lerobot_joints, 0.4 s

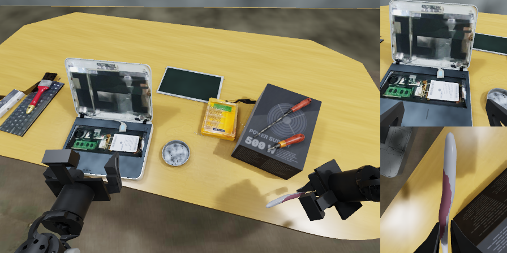R joints -34 -67 68 124 12 -27 55, 371 -170 130, 8 30 -95, 91 37 20, 12. L joints -31 7 12 -128 11 31 6, 439 314 191, 92 -2 -39, 0 -100 4, 89. Camera 274 111 627, 49 -2 -87, -1 -100 2
{"right_j1.pos": -33.6, "right_j2.pos": -67.0, "right_j3.pos": 68.2, "right_j4.pos": 124.4, "right_j5.pos": 11.7, "right_j6.pos": -26.9, "right_j7.pos": 54.9, "right_grip.pos": 13, "left_j1.pos": -30.9, "left_j2.pos": 6.6, "left_j3.pos": 12.1, "left_j4.pos": -128.0, "left_j5.pos": 11.4, "left_j6.pos": 31.3, "left_j7.pos": 6.4, "left_grip.pos": 99}

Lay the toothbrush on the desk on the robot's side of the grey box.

{"right_j1.pos": -28.2, "right_j2.pos": -65.0, "right_j3.pos": 69.2, "right_j4.pos": 120.0, "right_j5.pos": 11.2, "right_j6.pos": -30.6, "right_j7.pos": 46.8, "right_grip.pos": 0, "left_j1.pos": -30.9, "left_j2.pos": 6.6, "left_j3.pos": 12.1, "left_j4.pos": -128.0, "left_j5.pos": 11.4, "left_j6.pos": 31.3, "left_j7.pos": 6.4, "left_grip.pos": 99}
